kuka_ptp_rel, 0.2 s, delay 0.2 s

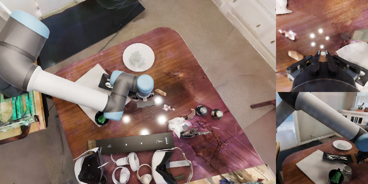R joints -212 -38 67 -119 -90 66, 725 -299 60, -1 1 -100, -99 15 1, 18. Camera 637 -489 948, 8 26 -96, 96 -29 0

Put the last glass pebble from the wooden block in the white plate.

GRIP(0.0)
